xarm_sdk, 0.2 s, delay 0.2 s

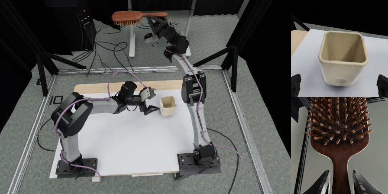R 527 -83 481, 12 75 65, -99 2 16, 26. L 300 -104 122, 10 -92 -38, -99 -14 7, 90. Camera -141 -41 887, 53 -1 -85, -5 -100 -1
right.set_servo_cartesian([527.5, -83.1, 480.7, 13.7, 47.8, 99.1])
right.set_gripper_position(251)
left.set_servo_cartesian([300.1, -104.0, 121.7, 170.1, -67.4, -73.0])
left.set_gripper_position(850)

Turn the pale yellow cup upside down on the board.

right.set_servo_cartesian([503.3, -85.7, 488.3, 1.3, 48.7, 89.6])
right.set_gripper_position(0)
left.set_servo_cartesian([299.5, -124.1, 130.0, 176.7, -70.6, -81.2])
